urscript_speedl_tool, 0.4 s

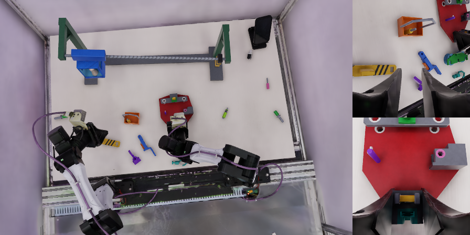R 12 1357 232, -9 50 86, 99 -1 11, 38. L -290 1207 172, 42 61 67, 87 -49 -10, 27. Camera 1391, 1 98 19, 100 -1 0

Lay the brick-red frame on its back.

speedl(in_tool([0.000, -0.002, 0.001, 0.00, 0.00, 0.00]), a=5) # right
rq_move(255) # right
speedl(in_tool([0.000, 0.000, 0.000, 0.00, 0.00, 0.00]), a=5) # left
rq_move(174) # left
